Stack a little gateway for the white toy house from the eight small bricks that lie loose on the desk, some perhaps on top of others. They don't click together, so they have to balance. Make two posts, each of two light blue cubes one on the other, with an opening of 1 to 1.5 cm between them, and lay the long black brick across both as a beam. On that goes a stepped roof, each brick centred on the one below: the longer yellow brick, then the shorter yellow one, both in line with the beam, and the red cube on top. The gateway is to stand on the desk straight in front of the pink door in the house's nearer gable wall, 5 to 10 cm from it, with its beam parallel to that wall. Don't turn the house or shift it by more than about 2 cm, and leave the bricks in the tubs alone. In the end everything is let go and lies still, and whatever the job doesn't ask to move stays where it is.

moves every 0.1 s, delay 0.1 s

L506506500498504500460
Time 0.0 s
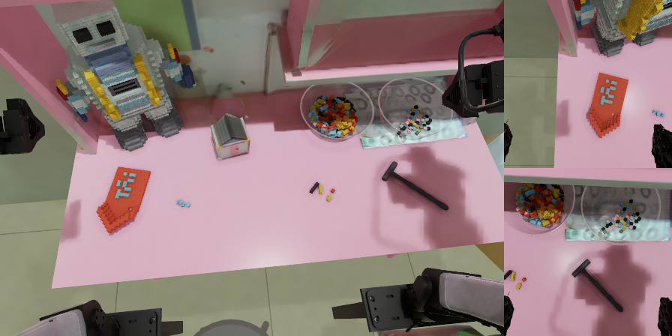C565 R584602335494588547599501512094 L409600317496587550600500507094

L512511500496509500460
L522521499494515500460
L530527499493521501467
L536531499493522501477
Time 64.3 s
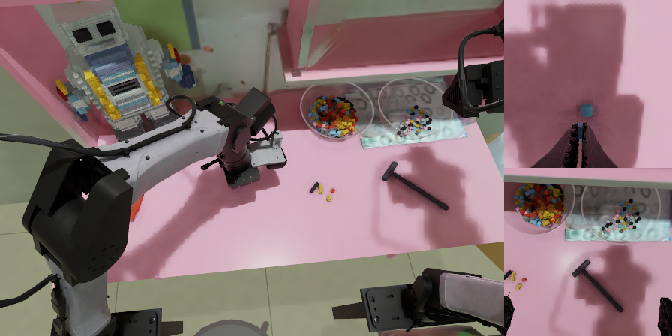C565 R584602335494588547599501512094 L493669328513599504528501404006

L498500498
hold
hold
hold
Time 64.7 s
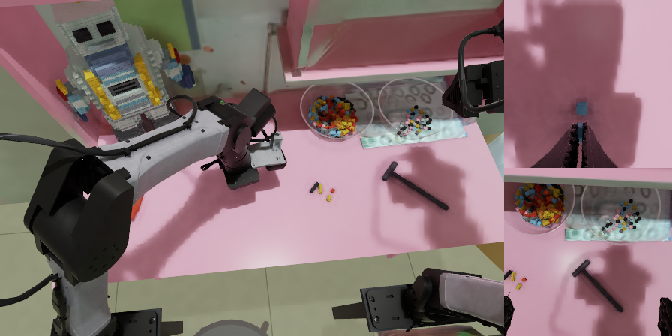C565 R584602335494588547599501512094 L492669328512599503527499404006

hold
L501502501
L502504501
L503506501
L503507501
L503507502
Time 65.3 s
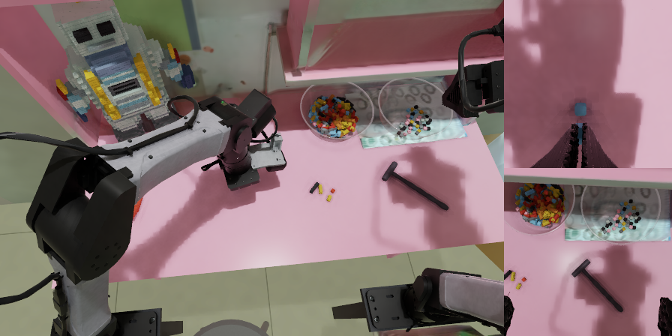C565 R584602335494588547599501512094 L492670327511599502527499404006

L503507502
L503507503
L503507503502499498500
L503508502
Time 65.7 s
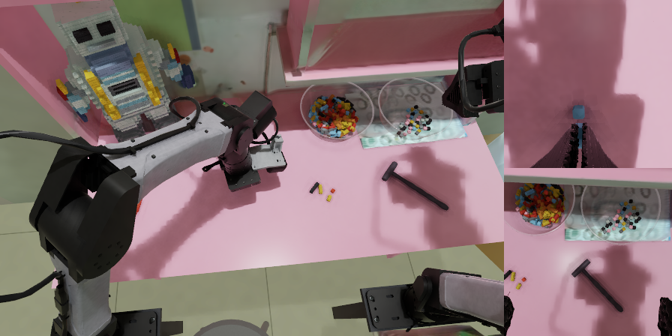C565 R584602335494588547599501512094 L492671327511599501527498404006

L502508502
L501509501
L501509500
L500509499
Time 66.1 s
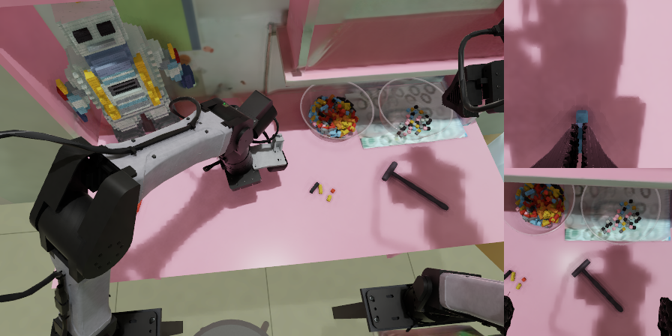C565 R584602335494588547599501512094 L493671328512599502527499404006

L500509499
L500509499
L500508499
L500507499
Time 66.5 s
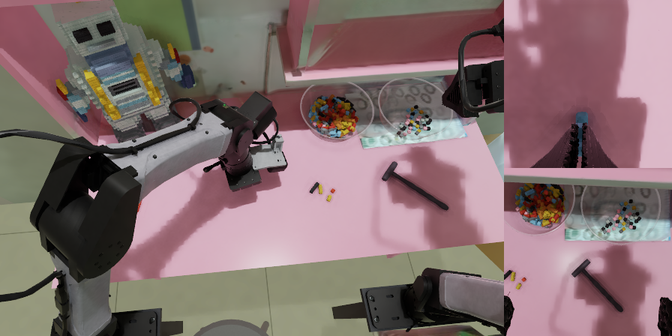C565 R584602335494588547599501512094 L493672328512599503527499404006

L501504500
L501501501
hold
hold
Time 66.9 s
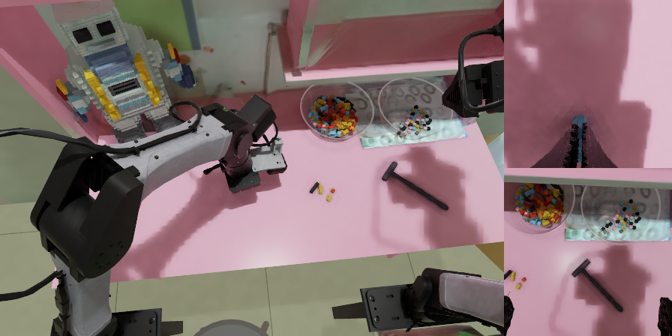C565 R584602335494588547599501512094 L493674328512599503527499404006

hold
hold
L499500499500500501519
L499500499500500501519
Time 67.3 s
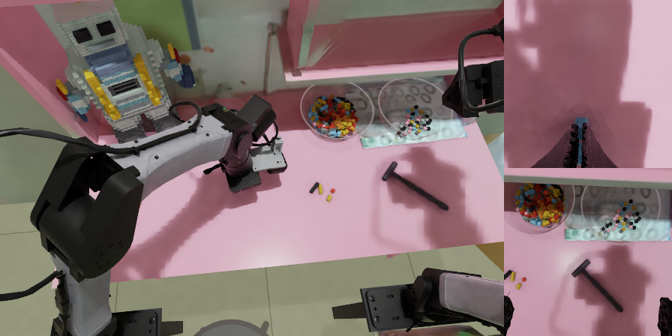C565 R584602335494588547599501512094 L493674328513599503527500404009

L499500500500500501511
hold
hold
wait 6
R497502500499495500460 L499492500
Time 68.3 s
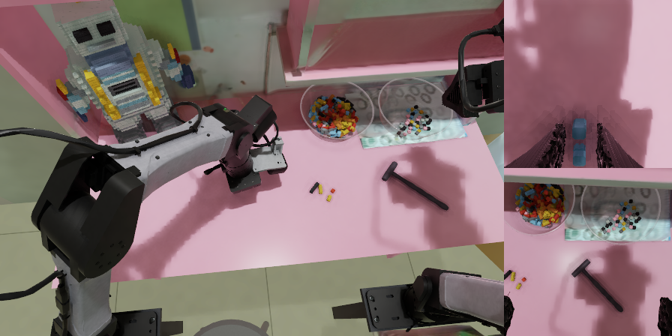C565 R584602335494588547599501512094 L493674328513599503527499404024

R494505499498490500460 L499484500
R489509498497483500460 L500474501
R484514498496477500460 L501465503
R478520496494473500467 L496460501
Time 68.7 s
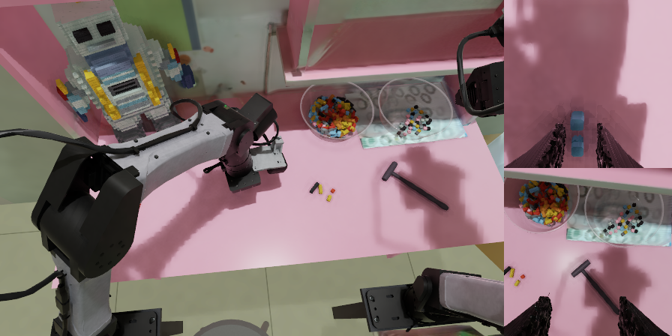C565 R583602335491588547598499520036 L493672327511599502527498404024

R474526495493471500486 L489459498
R472527494493471500500 L477456496
R470526493493472500500 L469451497504500497500
R475520495495477501500 L470455499504500496500
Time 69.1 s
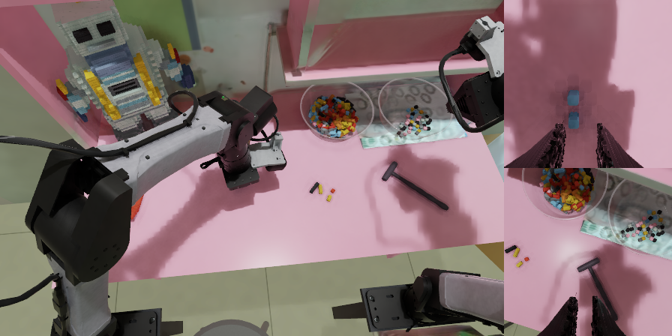C565 R577608334483590540590498543013 L491665326510600500528497404024

R478519496495479501500 L463463496503501498500
R479519496496480500500 L459471492
R477520496495480500500 L456474489500503499500
R476520496496479500500 L453471490501503498500
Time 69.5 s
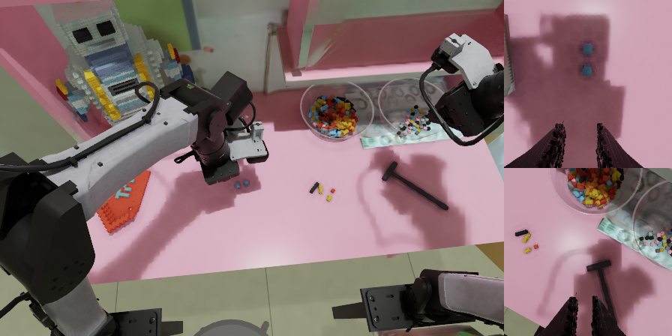C565 R572613332478592533581499559013 L480657325510599502530499404024

R477519498496479500500 L454470490502503497500
R478520498497480501500 L456472488502504497500
R478519499497480501500 L457474486501504497500
R478520498497479500500 L457476486501504497500
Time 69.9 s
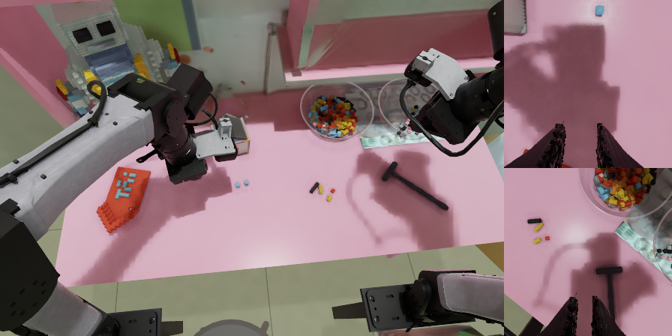C565 R566618331474593525569499573013 L466651323510599503531500405024

R477519499498479500500 L457478485500504497500
R477520498498479500500 L457479484500505497500
R478520498498480500500 L457480484500505497500
R479519498497480500500 L458480483500505497500
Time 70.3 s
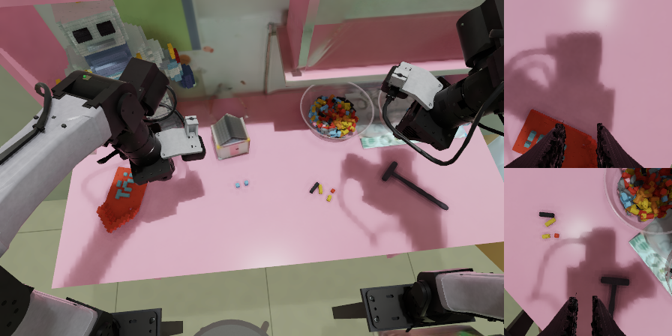C565 R561623330473594518554499584013 L452646321510599503532500405024

R477522497497478500500 L458481482501505497500
R474525496497475499500 L458482481501506497500
R479521496497480500500 L472486483501506497500
R479521496497479500500 L480488485500506497500
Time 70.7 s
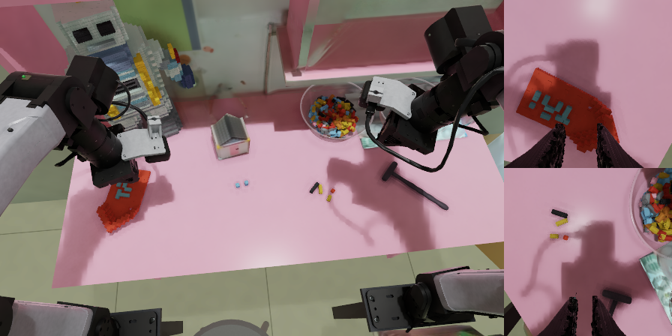C565 R555628329472595511536499593013 L437642318510599503532500405024

R479523496498478499500 L485490486500506497500
R475528494497474498500 L490490487500505497500
R474531493497472497500 L493490489501504497500
R476531495498472497500 L500490490502504497500
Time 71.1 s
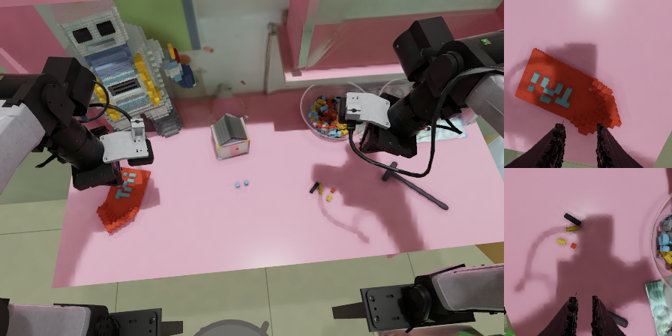C565 R548634328473596504515500599013 L432642317510600501530498405024

R478532495498472496500 L501490492502503496500
R480533495499472496500 L501490492503502496500
R482534495499472495500 L501491492502501496500
R484535495499472495500 L501492493502501497500
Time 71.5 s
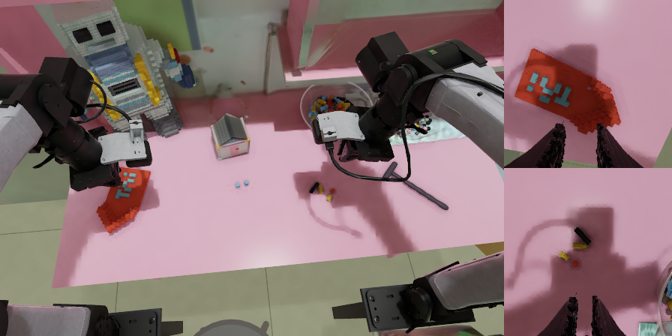C565 R541643328475597497488500599013 L432641316511599502528499404024

R485535495500472494500 L501497495
R487536494500472494500 L501501497
R488537494500471494500 L500502499
R491536495500473494500
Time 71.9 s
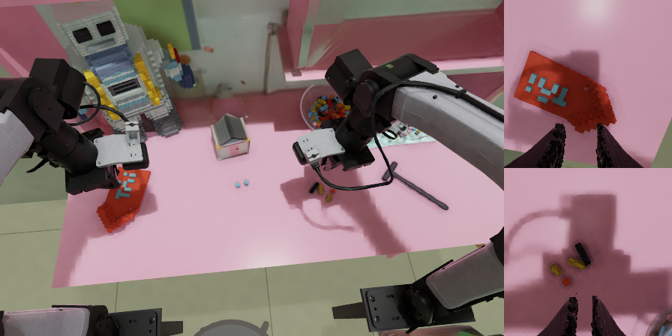C565 R535652327480598493462499592013 L432639314513599503527499404024

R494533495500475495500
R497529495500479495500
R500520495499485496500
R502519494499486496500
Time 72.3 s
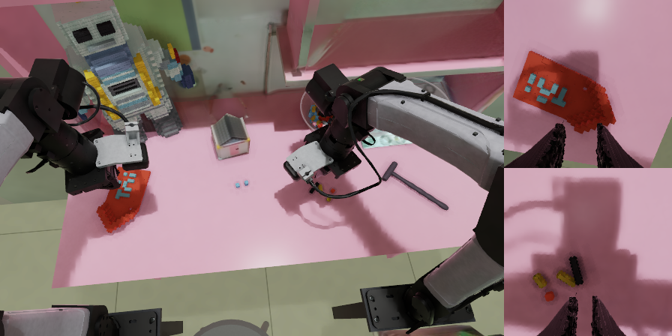C565 R531659327485598492443498582013 L432639314513599503527499404024

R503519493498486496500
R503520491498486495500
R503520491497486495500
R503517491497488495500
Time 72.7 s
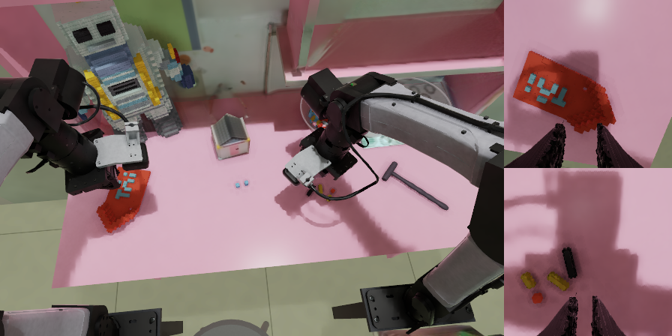C565 R531662328486599493434497575013 L432639314513599503527499404024

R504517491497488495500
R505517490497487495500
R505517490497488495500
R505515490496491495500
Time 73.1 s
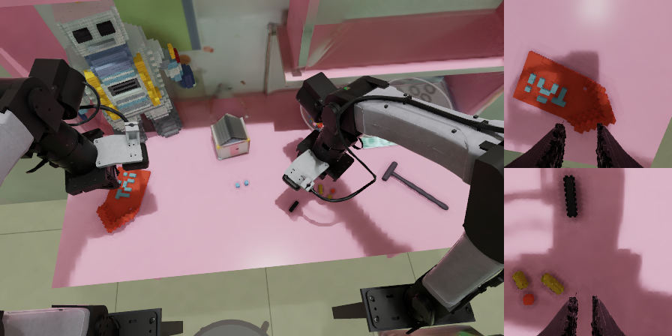C565 R530665328488599493427496568013 L432639314513599503527499404024

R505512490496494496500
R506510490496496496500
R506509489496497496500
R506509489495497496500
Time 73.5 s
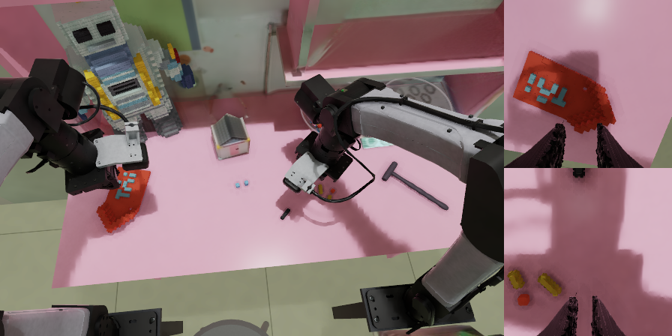C565 R530666328489599493424496565013 L432639314513599503527499404024

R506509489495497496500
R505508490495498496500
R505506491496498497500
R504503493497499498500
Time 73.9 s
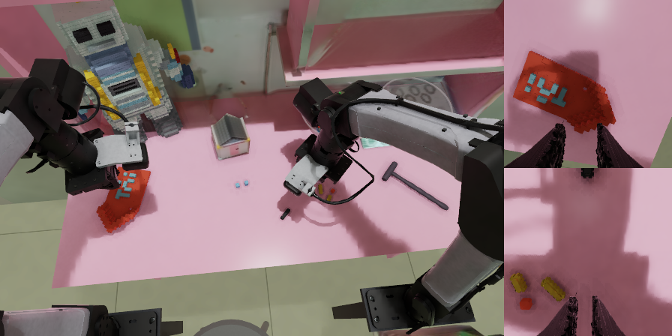C565 R531668327491599492423498563013 L432639314513599503527499404024

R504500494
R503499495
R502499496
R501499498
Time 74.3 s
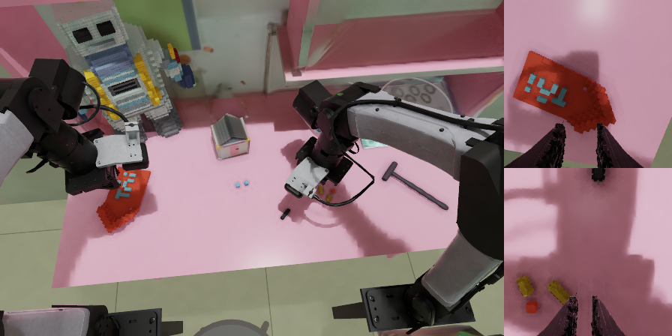C565 R531668326492599490422500563013 L432639314513599503527499404024

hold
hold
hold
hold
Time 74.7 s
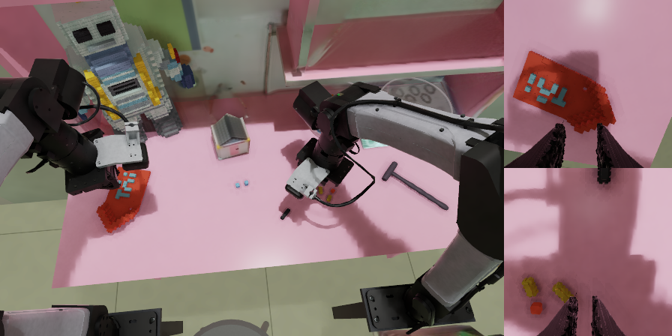C565 R532668325493599489422501563013 L432639314513599503527499404024

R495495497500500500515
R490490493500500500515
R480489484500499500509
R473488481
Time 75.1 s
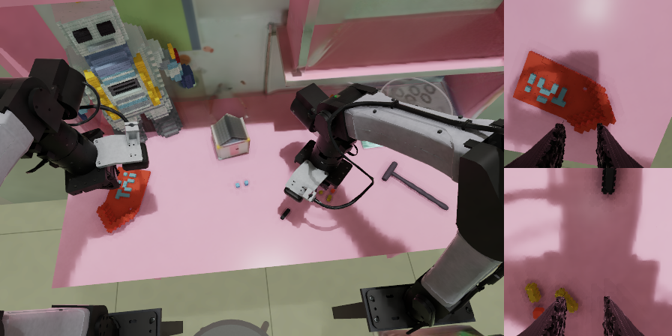C565 R531668323494599487421503561027 L432639314513599503527499404024

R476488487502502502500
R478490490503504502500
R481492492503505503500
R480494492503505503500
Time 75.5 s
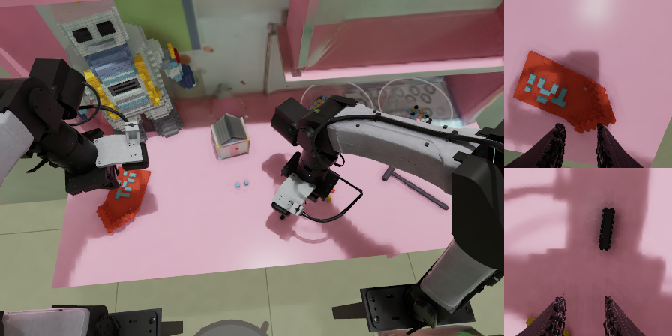C565 R524668316496599486419505558027 L432639314513599503527499404024

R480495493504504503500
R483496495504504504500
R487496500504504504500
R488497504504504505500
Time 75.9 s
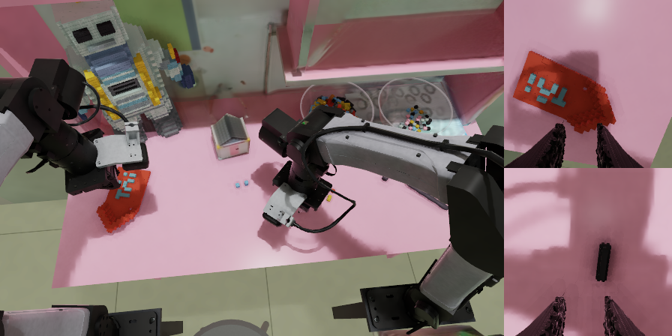C565 R521669311498599485419507558027 L432639314513599503527499404024

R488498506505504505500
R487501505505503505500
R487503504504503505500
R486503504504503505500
